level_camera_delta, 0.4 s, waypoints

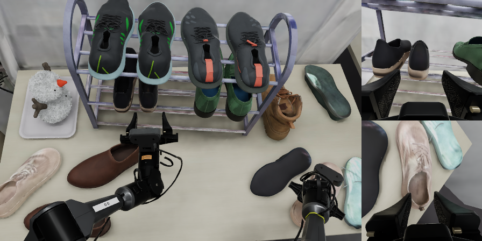R 504 920 183, 48 88 6, 69 -33 -65, 41. L -23 809 402, -3 11 99, 100 -6 4, 76. Camera 1046, 8 90 44, 100 -9 0

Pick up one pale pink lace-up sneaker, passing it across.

R511508477495499497499 L500500500500500500501
